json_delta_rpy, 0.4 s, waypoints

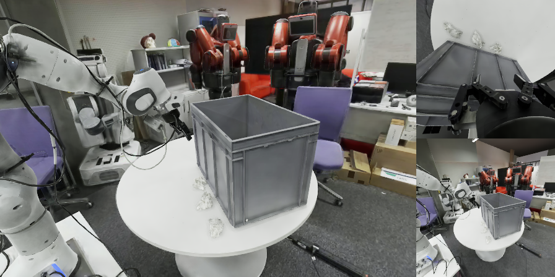R 600 -59 359, 41 -5 -91, 17 99 2, 87. Camera 57 -757 742, 64 65 -41, 68 -73 -7

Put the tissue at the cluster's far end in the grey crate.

{"arm": {"position": {"x": -23.5, "y": -46.5, "z": -156.5}, "rotation": {"roll": 1.2, "pitch": 9.7, "yaw": -10.3}}}
